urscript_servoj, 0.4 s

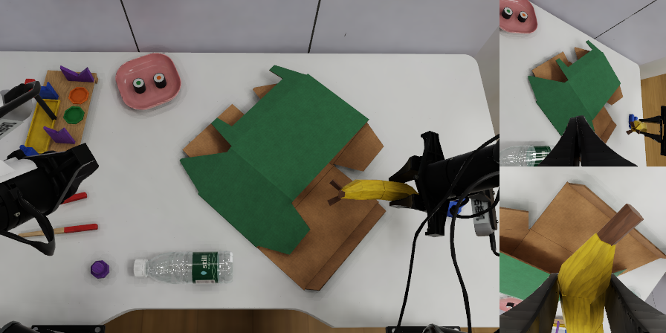R joints -12 81 -47 31 62 65, 250 -256 149, 11 45 -89, -99 8 -8, 37. L joints -21 47 -61 -8 60 -43, 212 195 355, 63 -40 -66, 16 -77 62, 0. Camera -5 2 856, 39 -1 -92, 0 -100 1
servoj([-0.2038, 1.4190, -0.8197, 0.5487, 1.0809, 1.1412]) # right
rq_move(166) # right
servoj([-0.3662, 0.8264, -1.0641, -0.1449, 1.0518, -0.7561]) # left
rq_move(255) # left

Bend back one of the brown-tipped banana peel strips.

servoj([-0.0898, 1.3893, -0.9192, 0.6410, 1.0874, 1.2568]) # right
rq_move(255) # right
servoj([-0.4156, 0.9979, -1.1866, -0.2597, 1.0098, -0.8392]) # left
